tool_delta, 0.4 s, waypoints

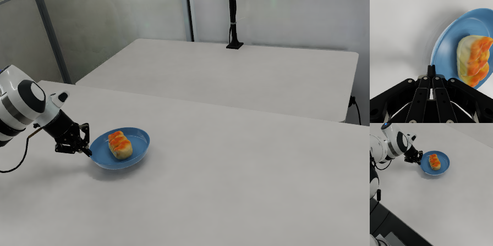R -388 667 889, 40 91 10, 87 -41 26, 3. Camera 731, -7 55 83, 99 12 0

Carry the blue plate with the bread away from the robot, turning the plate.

R550543527500513477498
